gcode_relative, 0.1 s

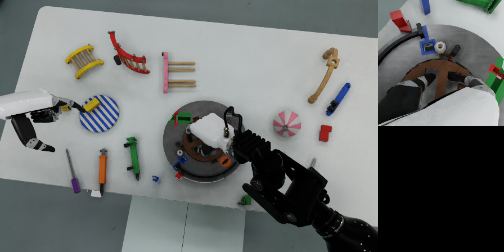R 361 13 1, -27 44 -85, 82 57 4, 18, tips -25 138 199, -32 174 214, -39 127 163, -60 130 156, -82 134 150. L 327 289 182, -44 -69 -57, 87 -48 -8, 91, tips 26 92 187, 23 213 189, 37 127 148, 58 132 142, 80 136 135. Camera 184 -1 773, 29 4 -96, 9 -100 -1

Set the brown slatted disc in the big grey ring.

T1 G91 G1 X-0.2 Y0.3 Z0.2 A0.0 B0.0 C0.0 S24.7
